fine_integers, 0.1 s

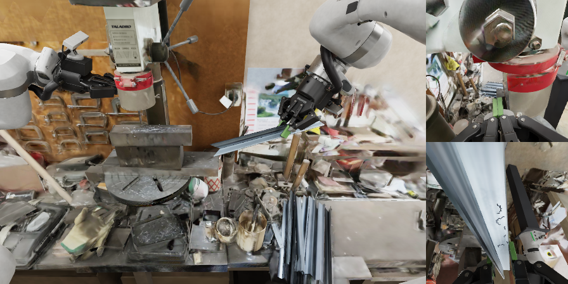R 503 -207 516, -24 52 -82, -91 -41 0, 24. L 540 229 619, 0 -96 -27, -100 0 0, 1. Camera -98 0 893, 82 -1 -57, 0 -100 1
50329,-20750,51619,-22924,14755,7159,2412,53973,22852,61894,14037,-14064,10648,55

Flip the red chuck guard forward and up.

50902,-24778,47865,-23911,13447,7596,49,51906,22907,59820,14024,-14002,10747,10
